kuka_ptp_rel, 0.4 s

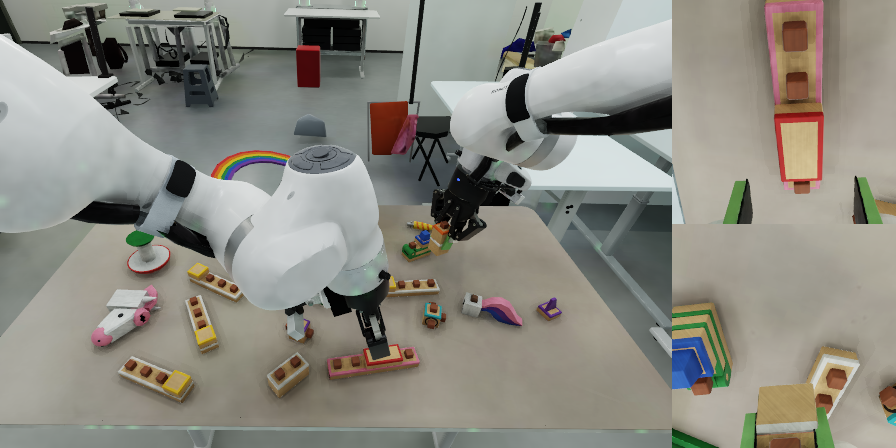R joints 2 3 11 -126 20 126 69, 504 -236 98, -10 24 -97, -91 -41 -1, 32. L joints -41 0 -19 -136 -8 150 -150, 275 -80 87, 5 -25 -97, 99 16 0, 53. Camera -69 1 584, 79 -2 -61, -1 -100 2

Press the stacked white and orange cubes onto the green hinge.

R: PTP_REL {A1 1.52, A2 5.68, A3 0.77, A4 5.76, A5 -1.86, A6 0.11, A7 1.83}
R: GRIP(0.0)
L: GRIP(52.7)
